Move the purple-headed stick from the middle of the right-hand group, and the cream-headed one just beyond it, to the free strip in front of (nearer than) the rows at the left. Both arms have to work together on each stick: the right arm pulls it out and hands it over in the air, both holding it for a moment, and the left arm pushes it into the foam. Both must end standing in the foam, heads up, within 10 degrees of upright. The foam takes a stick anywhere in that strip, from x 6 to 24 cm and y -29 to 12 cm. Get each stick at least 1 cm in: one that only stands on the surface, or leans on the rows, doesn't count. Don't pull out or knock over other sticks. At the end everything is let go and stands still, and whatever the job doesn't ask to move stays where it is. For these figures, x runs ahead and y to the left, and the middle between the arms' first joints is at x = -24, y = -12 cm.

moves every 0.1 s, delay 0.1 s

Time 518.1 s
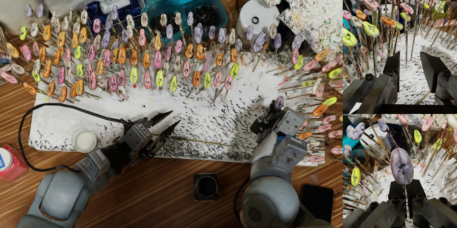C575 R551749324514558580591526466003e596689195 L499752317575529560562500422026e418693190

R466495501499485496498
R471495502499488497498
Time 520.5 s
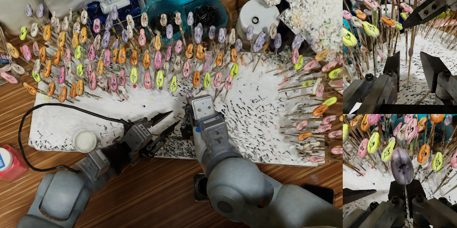C575 R504747324474567569595504532003e600694224 L499752317575529560562500422026e418693190

hold
R500500502
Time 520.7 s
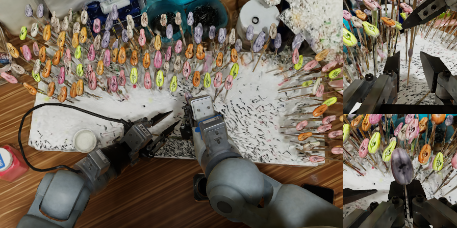C575 R504748324474567569595504532003e600694224 L499752317575529560562500422026e418693190

R500499502
R500499502
hold
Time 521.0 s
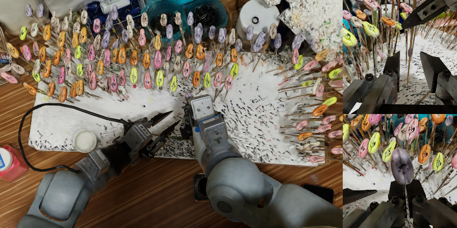C575 R504747324474567569595504532003e600694225 L499752317575529560562500422026e418693190

hold
hold
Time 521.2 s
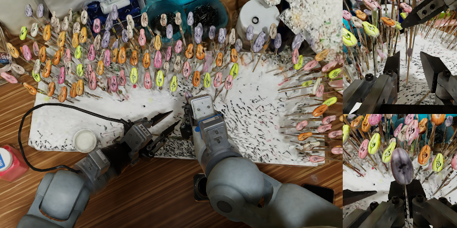C575 R504747324474567570595504532003e600694225 L499752317575529560562500422026e419693190

hold
L509504506
L516506511500500499500
L517505512
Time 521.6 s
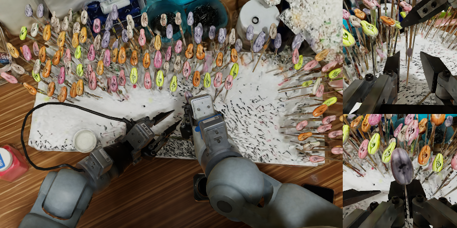C575 R504747324474567570595504532003e600694225 L503754319575528560562499422026e420695192

L509504508
L507504507
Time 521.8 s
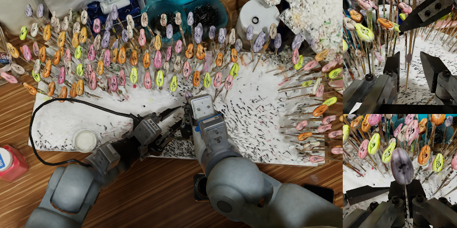C575 R504747324474567570595504532003e600694225 L505754321575528560562499422026e422696194

L508504506
L508503506
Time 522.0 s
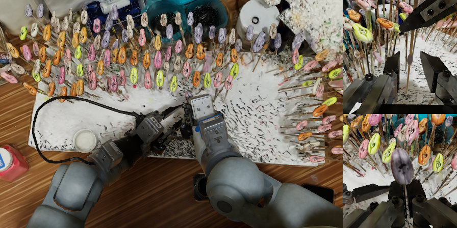C575 R504747324474567570595504532003e600694225 L506755322575528560562499422026e423697195

L506502505501501500500
L505502505
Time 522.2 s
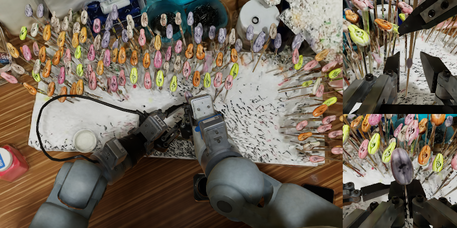C575 R504747324474567570595504532003e600694225 L508756323575528560562500422026e424697196

L505502504
L506501503
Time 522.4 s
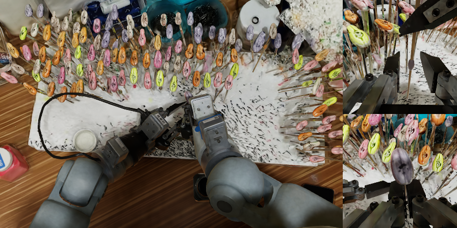C575 R504747324474567570595504532003e600694225 L509756324576528559562500421026e425698197

L506501504
L504501503500500500474
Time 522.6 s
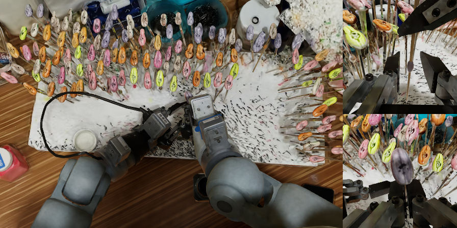C575 R504747324474567570595504532003e600694225 L510757325576528559562500421026e426698198

L501500502500500500474
L500500501500500500485e495499503
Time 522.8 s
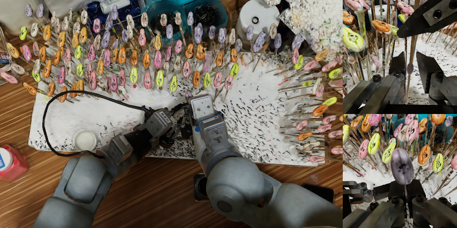C575 R504747324474567570595504532003e600694225 L510757325576528559562500421003e426699199

hold
hold
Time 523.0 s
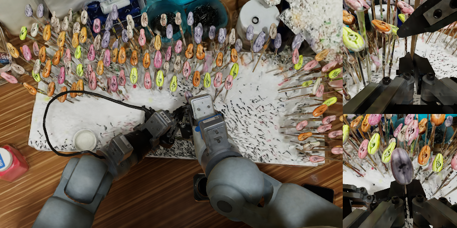C575 R504747324474567570595504532003e600694225 L510757325576528559562500421003e425698199

hold
hold
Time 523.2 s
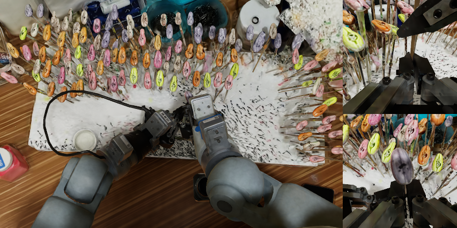C575 R504747324474567570595504532003e600694225 L510757325576528559562500421003e425698199

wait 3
R499500500500499500514
R499500500500499500513
R500500500500499500510
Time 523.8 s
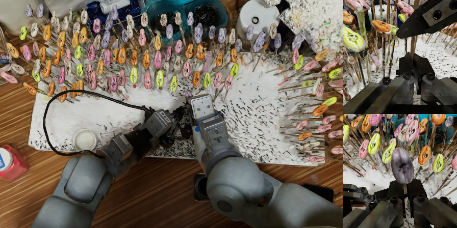C575 R504747324473567569595504532013e601694225 L510757325576528559562500421003e425698199

hold
hold
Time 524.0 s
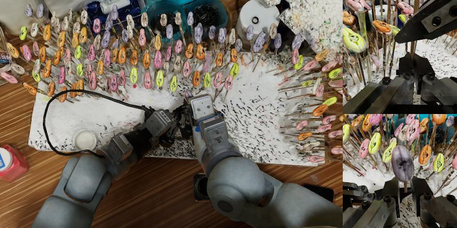C575 R504747324473567569594504533015e601693225 L510757325576528559562500421003e425698199

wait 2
R503490490
R506480479
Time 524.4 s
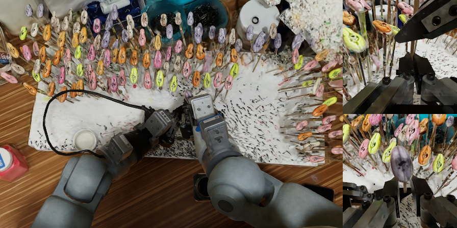C575 R504746323473567570594504533015e602693224 L510757325576528559562500421003e425698199

R505479475
R513485484500505502500
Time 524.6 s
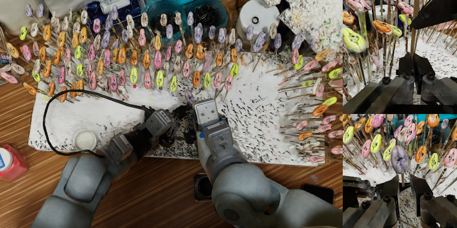C575 R506741318473567569594504533015e604691221 L510757325576528559562500421003e425698199

R522489493501510503500e512491493
R531496498501514504500e511491491 L500508499
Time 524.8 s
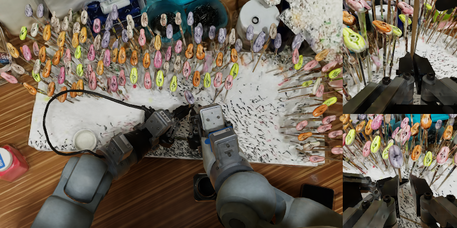C575 R511739317477566572596506526015e606689219 L510757325576528559562500421003e425698199

R534499500501515504500 L500516499
R525502499500511503500 L500516500
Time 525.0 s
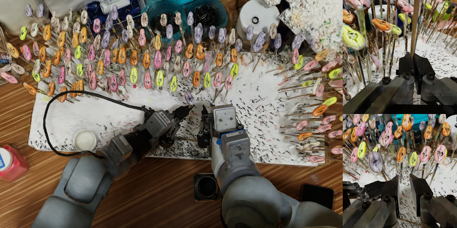C575 R517738318483564575598509515015e608688217 L510760325576527559562500421003e425699200

R526503500501510502500 L500511501
R533502502501512503500 L500510502e497501507
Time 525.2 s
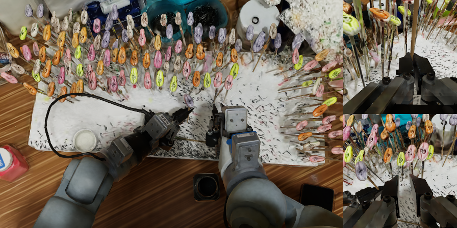C575 R522738319486563576599511509015e609687215 L510762325576527559562500421003e425699201

R535504501500512503500 L501511501e497501508
R536503502501513503500e499495481 L500510500
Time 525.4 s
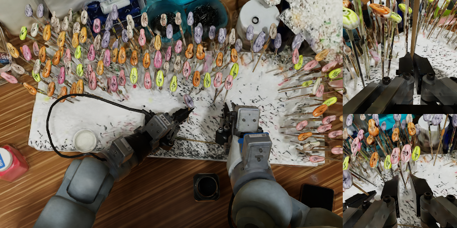C575 R529739320492563577599513500015e610686212 L510764325576527559562500421003e425699202

R537503502501514503500e497496480 L500509500
R534504501501513503500 L500507501
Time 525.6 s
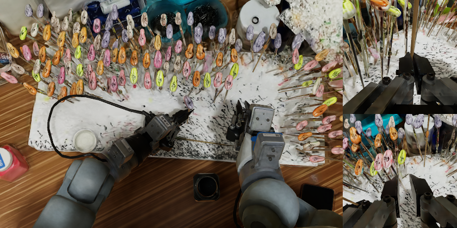C575 R536739321498562579598516490015e610685209 L510765325576527559562500421003e425699202

R535505502501514503500 L500508501
R537507502501516503500 L500508502
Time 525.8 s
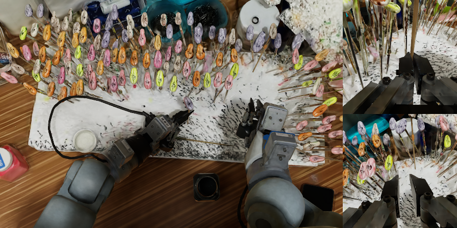C575 R543739322504561579596519481015e609685206 L510767325576527559562500421003e425699203

R526506501500512502500 L500506502
R526507501500513503500e486505488 L500504502
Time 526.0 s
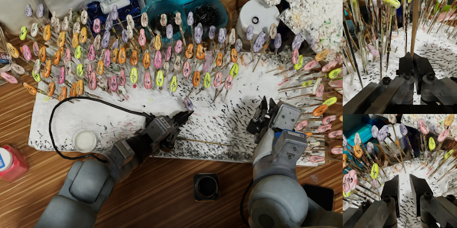C575 R549740323510560579594520473015e608685204 L510768325576527559562500421003e426700203

R531508503501516505500e482507486 L500503502e496499505
R524508501500511503500 L500502502e495499506
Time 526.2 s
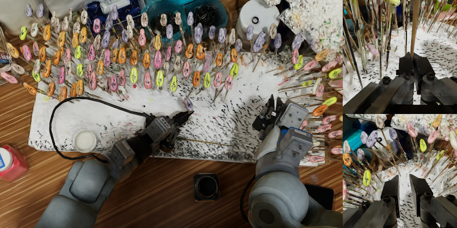C575 R555740324516560578589525463015e605686202 L510769325576528559562499421003e425700204

R521508501500510502500
R521509501501512502500
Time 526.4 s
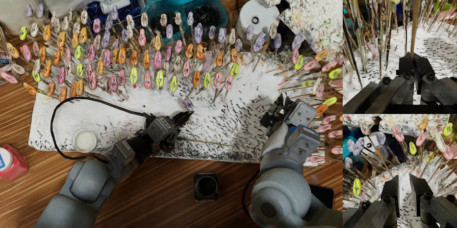C575 R559741325520560577587526457015e603687201 L510769325576528559562500421003e425699205

R520509501501512502500 L499500502
R513506501500507502500 L499500502
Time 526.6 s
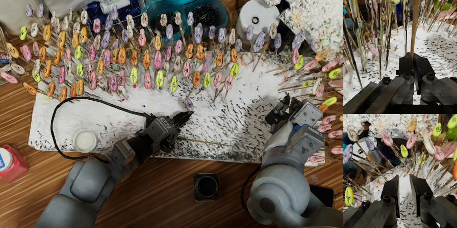C575 R563743325526560576582528450015e601688201 L510769325576528559562500421003e425699205

R511505502500506502500
R511505503501507501500
